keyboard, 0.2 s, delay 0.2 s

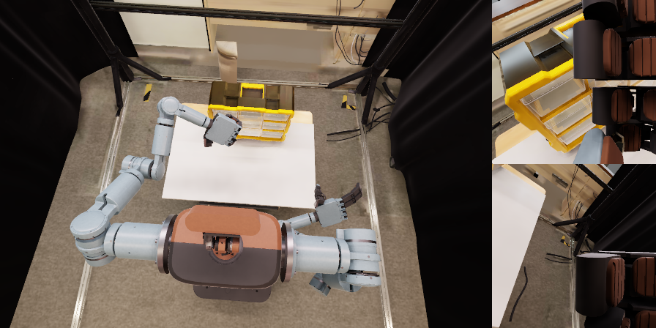R 397 1093 278, 5 63 77, -100 0 6, 145, tips -79 -43 124, -125 -204 91, -101 -217 86, -14 -82 62, 5 -92 53. L -78 991 516, -20 63 75, 96 27 3, 0, tips -65 89 89, -67 102 100, -38 91 81, -12 82 60, 8 92 53. Camera 1327, 2 94 34, 100 -2 0

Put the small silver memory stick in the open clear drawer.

L> d7 r3 w6 q3
